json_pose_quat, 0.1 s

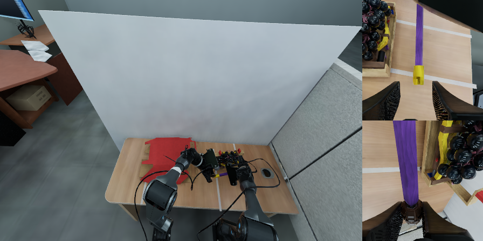R 285 -276 127, 49 -36 -79, 87 26 42, 24. L 253 -89 136, 3 -63 -77, -97 -19 12, 40. Camera -120 79 924, 69 3 -72, 8 -100 3
{"right": {"position": [0.285, -0.276, 0.127], "rotation": [0.321, 0.608, 0.726, 0.021], "gripper": 0.024}, "left": {"position": [0.253, -0.089, 0.136], "rotation": [0.254, 0.741, -0.581, 0.219], "gripper": 0.040}}

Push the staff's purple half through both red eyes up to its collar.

{"right": {"position": [0.287, -0.275, 0.130], "rotation": [0.323, 0.607, 0.725, 0.027], "gripper": 0.000}}
